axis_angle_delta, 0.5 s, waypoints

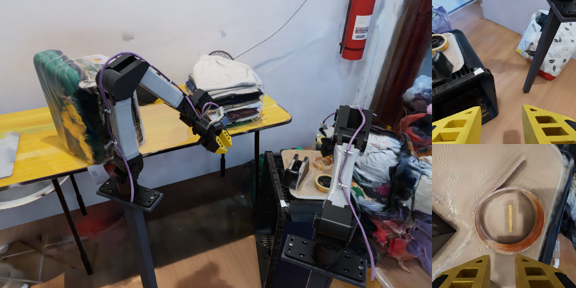R 569 -264 -65, 24 22 -95, 59 -81 -4, 16. L 241 65 100, -8 -87 -48, -100 8 1, 30. Camera -568 -247 721, 75 33 -57, 40 -92 0

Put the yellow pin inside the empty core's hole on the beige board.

right position: 1.0 -0.1 2.6; rotation: 0.14 -0.97 0.21 4.0; gripper: 1.5
left position: 0.0 0.0 0.0; gripper: 3.0
